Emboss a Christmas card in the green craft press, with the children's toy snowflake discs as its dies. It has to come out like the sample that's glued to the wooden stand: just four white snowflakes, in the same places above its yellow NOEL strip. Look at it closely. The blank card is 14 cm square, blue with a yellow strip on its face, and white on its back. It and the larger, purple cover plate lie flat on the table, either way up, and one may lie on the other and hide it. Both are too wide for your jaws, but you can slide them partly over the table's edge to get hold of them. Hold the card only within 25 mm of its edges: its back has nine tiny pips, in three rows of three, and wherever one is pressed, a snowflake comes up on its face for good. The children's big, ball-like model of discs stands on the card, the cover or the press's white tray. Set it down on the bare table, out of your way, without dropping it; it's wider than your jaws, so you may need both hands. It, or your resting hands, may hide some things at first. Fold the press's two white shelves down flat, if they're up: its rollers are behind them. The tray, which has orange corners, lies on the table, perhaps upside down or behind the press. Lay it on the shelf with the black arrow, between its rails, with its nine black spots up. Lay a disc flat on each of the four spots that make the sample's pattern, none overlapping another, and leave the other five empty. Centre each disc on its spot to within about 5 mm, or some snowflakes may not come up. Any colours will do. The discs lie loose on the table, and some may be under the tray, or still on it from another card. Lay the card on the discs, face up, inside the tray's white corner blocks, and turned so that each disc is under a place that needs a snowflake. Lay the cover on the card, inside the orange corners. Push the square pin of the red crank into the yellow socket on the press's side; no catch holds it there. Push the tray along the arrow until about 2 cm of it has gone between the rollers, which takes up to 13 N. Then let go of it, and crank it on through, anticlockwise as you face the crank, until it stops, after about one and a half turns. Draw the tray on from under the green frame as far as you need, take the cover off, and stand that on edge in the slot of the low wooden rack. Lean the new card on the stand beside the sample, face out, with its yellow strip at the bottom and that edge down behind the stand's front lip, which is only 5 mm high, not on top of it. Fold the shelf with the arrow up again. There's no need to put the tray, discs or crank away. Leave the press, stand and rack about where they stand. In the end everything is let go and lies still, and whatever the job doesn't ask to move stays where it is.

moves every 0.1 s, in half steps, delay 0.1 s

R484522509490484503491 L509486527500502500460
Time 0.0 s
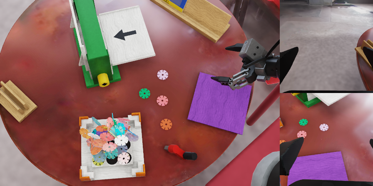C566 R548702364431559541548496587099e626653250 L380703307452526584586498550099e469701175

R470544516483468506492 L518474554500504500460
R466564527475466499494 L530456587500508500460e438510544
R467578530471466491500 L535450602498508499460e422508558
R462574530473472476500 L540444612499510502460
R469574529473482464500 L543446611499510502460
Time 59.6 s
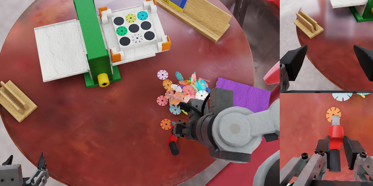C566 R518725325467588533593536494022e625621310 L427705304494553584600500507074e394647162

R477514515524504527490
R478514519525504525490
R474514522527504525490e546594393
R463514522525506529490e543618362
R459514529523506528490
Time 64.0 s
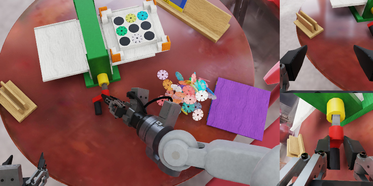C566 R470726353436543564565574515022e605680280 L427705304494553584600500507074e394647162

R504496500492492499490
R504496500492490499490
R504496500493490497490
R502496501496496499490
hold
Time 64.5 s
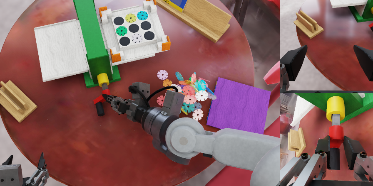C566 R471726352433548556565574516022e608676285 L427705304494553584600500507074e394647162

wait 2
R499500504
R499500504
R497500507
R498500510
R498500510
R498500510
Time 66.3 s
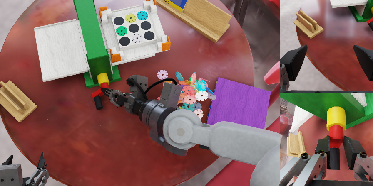C566 R469726357432548556565574515022e606677287 L427705304494553584600500507074e394647162

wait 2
R501500503500500500523
R499500502500500500523
R500500500500500500519
R501502498500500500506
hold
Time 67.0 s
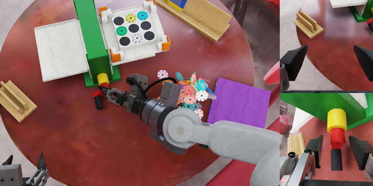C566 R469725358432547557565574516043e607676287 L427705304494553584600500507074e394647162

R501504498
R501504498
R501502496
hold
R520490482
R536476467
R549466457499500504485
R554462455498500510485
R575456445498502516489
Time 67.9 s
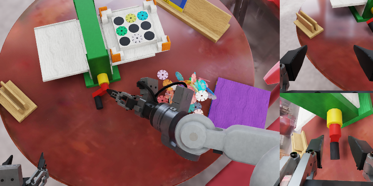C566 R479719351431545557562577515032e617666281 L427705304494553584600500507074e394647162

R590448439496502522500
R601452434495504524500e574384415
R606458436495508524500e557388398
R617478443489514522500
R619492448488518519500
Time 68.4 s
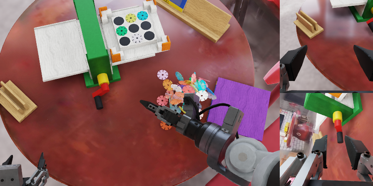C566 R501707338425531559545589510029e632643266 L427705304494553584600500507074e394647162

R608506459489520513500
R599522468488518508500
R599526472489518511500
R609532474487520510500e488460427
R620540478489518511500e487468435
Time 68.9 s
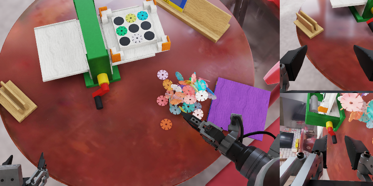C566 R527708329431526568531595495029e634626247 L427705304494553584600500507074e394647162

R629540484495514513500
R635548490498510512500
R635550495500508511500
R633548500503508510500
R631548500504508512500
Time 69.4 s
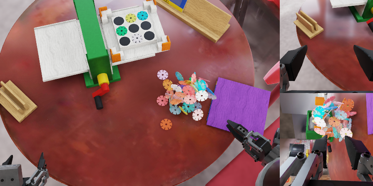C566 R558716327435517574516598491029e632624238 L427705304494553584600500507074e394647162

R631548500504506512500e490552494
R634552498502506511500e487560495
R620562506505508510500
R601574510505508508500
R554578510505504504500
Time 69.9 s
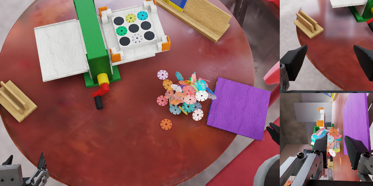C566 R588727328438504578501600496029e628639239 L427705304494553584600500507074e394647162

R521578512506504500500e455600504
R502546507e466562493
R507516505
R504502500
hold
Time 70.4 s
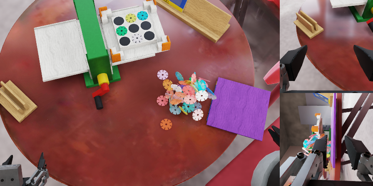C566 R593738330439500580500600500029e622656241 L427705304494553584600500507074e394647162

hold
R490500513499500502490
R480498529499500502490
R475496531501498503475
R477496525501498503480e490512492
R487500512500500500490e490508487
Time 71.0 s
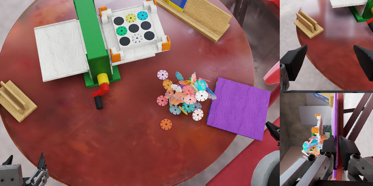C566 R590738335439499579499600500005e622657242 L427705304494553584600500507074e394647162

R496496505
hold
hold
R501490498
R501478498
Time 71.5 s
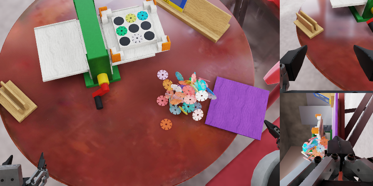C566 R589737336439499580498600500000e621657240 L427705304494553584600500507074e394647162

R498484499
R496494500e496498488
R497498501e495502492
hold
hold
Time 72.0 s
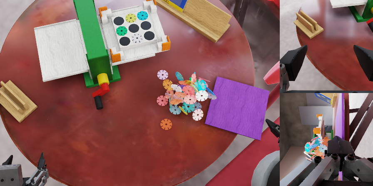C566 R589735336440499580499600500000e621656238 L427705304494553584600500507074e394647162

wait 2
R510502485499500502514
R521502469499500502509
R517518472498500499524
R507530483499502497518
R498520495498502499512e487518495
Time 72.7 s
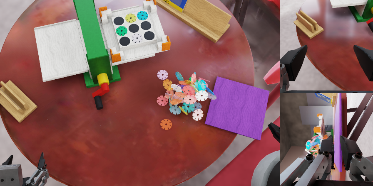C566 R591736332440499580498600500018e621656238 L427705304494553584600500507074e394647162

R500508496
hold
hold
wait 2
R489500511500500500494
R481500522500500500494
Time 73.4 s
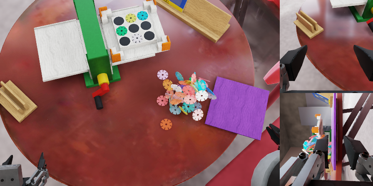C566 R591738332440500580499600499025e619658237 L427705304494553584600500507074e394647162

R482496525
R484496524
R492498514
R495498507
R499500504502500501480
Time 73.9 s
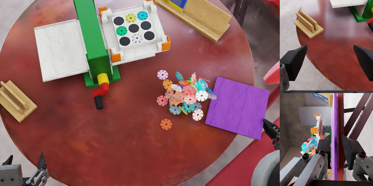C566 R587738336440500580498600499020e619658238 L427705304494553584600500507074e394647162

R499500502502500501480
R502502501501500498490
R502502501
hold
hold
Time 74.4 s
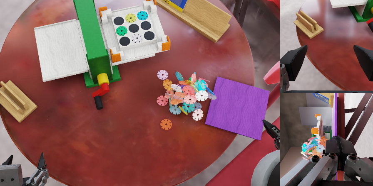C566 R587738336440499580498600500004e619658238 L427705304494553584600500507074e394647162

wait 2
R500488500
R500476500
R500480500
R499490502e497500492
R499496502
hold
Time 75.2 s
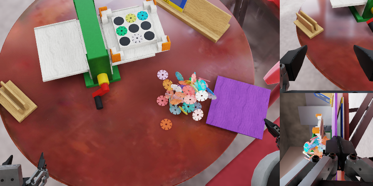C566 R588735336440500580499600500004e620656236 L427705304494553584600500507074e394647162

hold
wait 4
R495500474499502502497
R492500448499504502497
R490504427498506499497
R489502425500508500497
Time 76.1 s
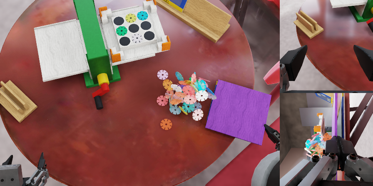C566 R586735330442499581498600500004e618655231 L427705304494553584600500507074e394647162

R480500426500508500497
R472502429498508499497
R467500431500506500497
R462500433499506502497
R457500438
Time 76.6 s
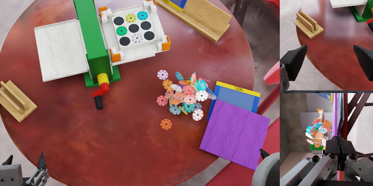C566 R580735312447499585499600500004e613652219 L427705304494553584600500507074e394647162

R450498440
R445498448500494500497
R439498453500488500497e512488507
R439498470500480500497e530492529
R434500476500474500497
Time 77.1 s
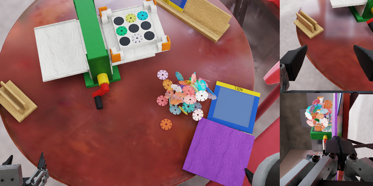C566 R565735298441499581498600500004e611650216 L427705304494553584600500507074e394647162

R435502490500474500497
R433506495500476500497e525508540
R437504501500478500497e521512540
R438506499499480502497
R461508502499488502497
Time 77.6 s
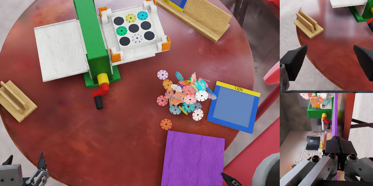C566 R550736297427499568499600500004e616651223 L427705304494553584600500507074e394647162

R480512501
R494514498
R499518497
R501512496
R500506496e505502510
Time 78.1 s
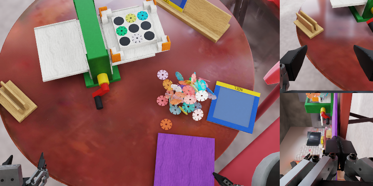C566 R546738297425499566498600500004e616654225 L427705304494553584600500507074e394647162

R501504496e505500508
R501502496
hold
hold
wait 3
R501502498500500500519
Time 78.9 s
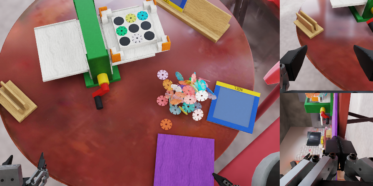C566 R546738297425499566498600500004e616654226 L427705304494553584600500507074e394647162

R501502498500500500519
R500502500501500498515
R499502502501500498505
hold
hold
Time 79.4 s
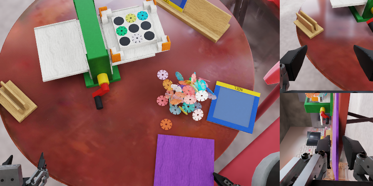C566 R546739297425499566499600500022e616654226 L427705304494553584600500507074e394647162

hold
R517500489
R535500477
R558506499498504499505
R570506529498508499505
R581502557501510498500
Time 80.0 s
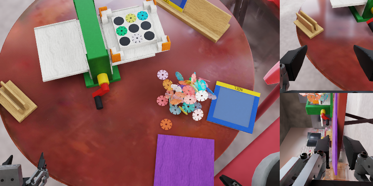C566 R554739296426499567498600500025e617653227 L427705304494553584600500507074e394647162

R586502566501512498500
R588502571501514498500
R587504568499512497500e497510507
R578502571499502497500e503516525
R572502575501492498500
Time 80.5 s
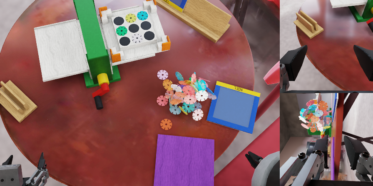C566 R575739313432500573499600499027e619654232 L427705304494553584600500507074e394647162

R543500566503476499500
R521504556501466498500
R506504550495468492500
R513498537498486495500
R506500513e497508503
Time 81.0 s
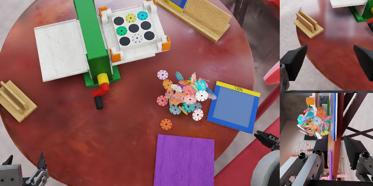C566 R582739327418503556502600498027e622658247 L427705304494553584600500507074e394647162

R501504496e490510487
R506498502
hold
hold
hold
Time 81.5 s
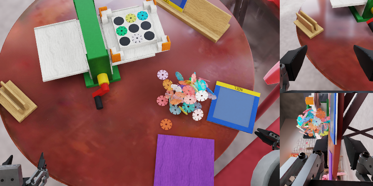C566 R582739328417504555503600497027e623659248 L427705304494553584600500507074e394647162

R496498526497482492500
R496498526497482492500
R500494522501492496500e512490535
R500506494e503496508
R501504496
hold
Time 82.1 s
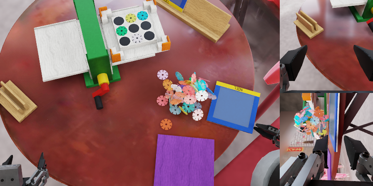C566 R581739331413507548506600496027e625657255 L427705304494553584600500507074e394647162

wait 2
R495498530495478492500
R495498530495478492500
R499490525501492496500e511486539
R501506492e504494506
R500504496
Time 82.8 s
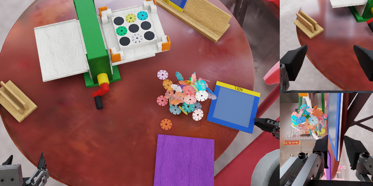C566 R581738335409512539511599495027e627654264 L427705304494553584600500507074e394647162

hold
hold
R493500534496476488500
R493500534496476488500
R499490530501492496500e506486541
R504506491e502494505
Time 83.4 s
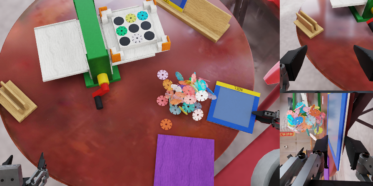C566 R580738340406517530516599495027e628652271 L427705304494553584600500507074e394647162

R502504494
hold
hold
R506500496503514503500
R512500492506528507500
R512504481505534508500
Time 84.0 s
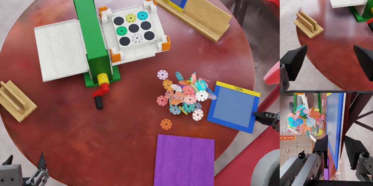C566 R581738339408516536515599495027e628652268 L427705304494553584600500507074e394647162

R510500485506534507500e494502433
R505498487506534507500e492502437
R499500485505532508500
R498498489506532511500
R498496493507534509500
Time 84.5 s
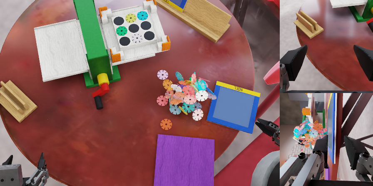C566 R584739335425506566506600497027e624655248 L427705304494553584600500507074e394647162

R498498493505532508500
R499496491505530508500
R501496498505518504500
R498496499501506503500e488508482
R500496506
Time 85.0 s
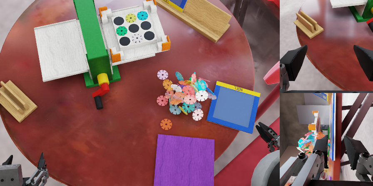C566 R584739334440501580501600500027e619658236 L427705304494553584600500507074e394647162

hold
hold
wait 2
R493498508502500501494
R488498515502500501494
R486498518499500502495
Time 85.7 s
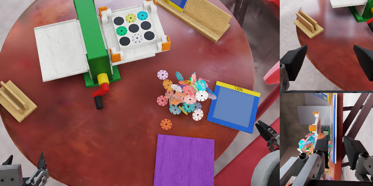C566 R583739335440500580500600500024e618659236 L427705304494553584600500507074e394647162

R489496517
R493496512
R498496506e494508498
R501498503502500501480
R502500501502500501480
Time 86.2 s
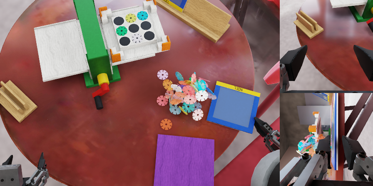C566 R581739338440500580500600500016e617660236 L427705304494553584600500507074e394647162

R502500501500500500489
hold
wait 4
R500486500
R500472500
R500478500
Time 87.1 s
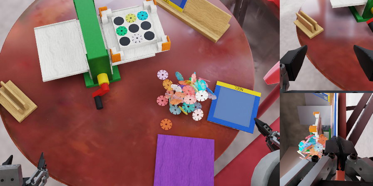C566 R581737338440500580500600499005e618659235 L427705304494553584600500507074e394647162

R497490501
hold
hold
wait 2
R521482517
R541464533
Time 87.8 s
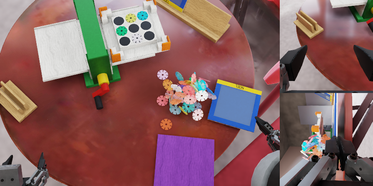C566 R582735338440500580499600500005e619657235 L427705304494553584600500507074e394647162

R559442557
R566430569
R532422583503496499496
R495422590
R441428584502494501496
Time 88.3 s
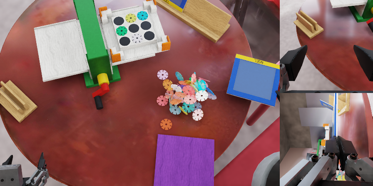C566 R594719355440500580500600499005e626649241 L427705304494553584600500507074e394647162

R408440576502492501496e522474538
R389448570502490501496e518484548
R383456564500488500496
R382464561502486501496
R378466564504482501496
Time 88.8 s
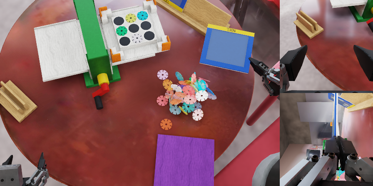C566 R568706376433501574501600499005e629647254 L427705304494553584600500507074e394647162

R377480562502476501496
R377488557502472501496
R380500554500470500496
R381508552500470500496
R380510554500468500496e466520631
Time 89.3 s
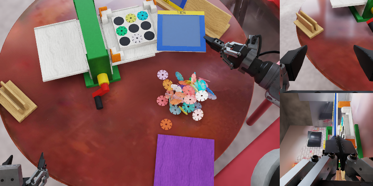C566 R536704390417500555500600500005e625654278 L427705304494553584600500507074e394647162

R380512554501468498496e454518634
R395512549501472498496
R408512544501474498496
R445526532501484498496e452520567
R476534523e467508547
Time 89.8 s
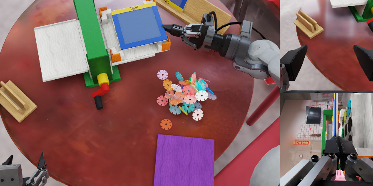C566 R511705400406500534500600501005e615661301 L427705304494553584600500507074e394647162

R495536507
R499514502
hold
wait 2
R499504504
R496508505501500503496
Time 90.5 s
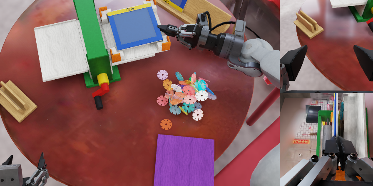C566 R509710401406500534501600501005e611661306 L427705304494553584600500507074e394647162

R497506503
R499504502e499490513
R502504501e502482518
R500508500
R500512500
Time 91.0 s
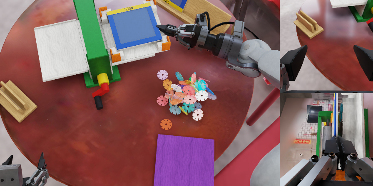C566 R509711402406499534499600501005e610661308 L427705304494553584600500507074e394647162

R502508501
R501506498e499488513
Re501486513
hold
hold
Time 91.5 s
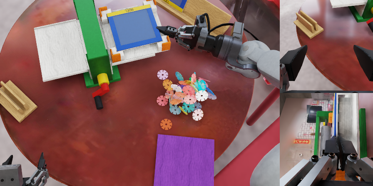C566 R509712402406499534499600501005e610660310 L427705304494553584600500507074e394647162

hold
hold
R500500500500500500514
R500500500500500500509
R499500502500500500506
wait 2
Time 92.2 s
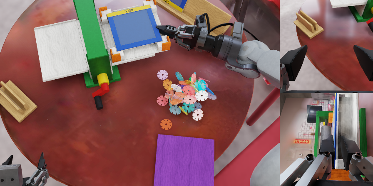C566 R509712402406499534499600501013e610659310 L427705304494553584600500507074e394647162

hold
R515502495
R528502489
R548502482
R559500480e526458504
R568506462497502497515e539438500
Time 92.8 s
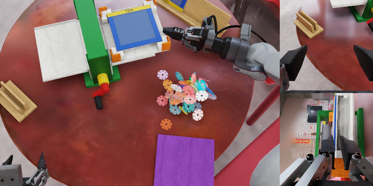C566 R517711399406498534498600501013e614653309 L427705304494553584600500507074e394647162

R573516440497504492515
R581520413494504489511
R589516404494506487500
R589518397492506486500
R585522392490506487500
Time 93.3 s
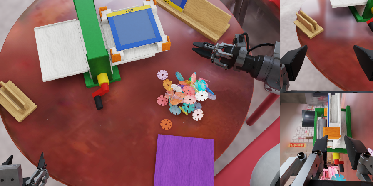C566 R541714381409508541508600498028e623633309 L427705304494553584600500507074e394647162

R577524386492508488500
R567528378493508491500e507456498
R550532365493510495500e528490455
R540526370498514499500
R517524369499514504500
